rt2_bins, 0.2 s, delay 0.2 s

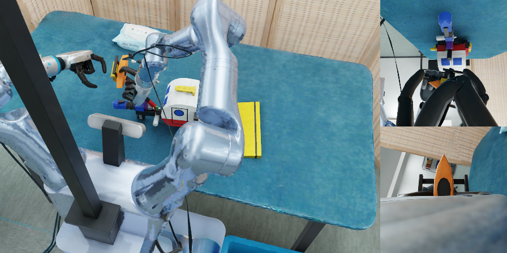R 387 134 215, 57 82 1, 22 -14 -97, 27, tips -7 98 113, -25 119 141, -25 80 84, -39 82 69, -57 80 62. L 373 214 187, -1 -86 -52, 100 -2 1, 60, tips 32 85 126, 56 134 144, 46 80 85, 53 84 62, 67 80 48. Camera -353 -277 1058, 57 15 -80, 27 -96 1

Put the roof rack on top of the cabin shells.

0 136 117 135 112 111 146 255 128 128 128 128 128 128 128 128 128 128 128 128 128 128 128 128 128 128 128 128 128 84 128 128 128 128 128 128 128 128 128 128 128 128 128 128 128
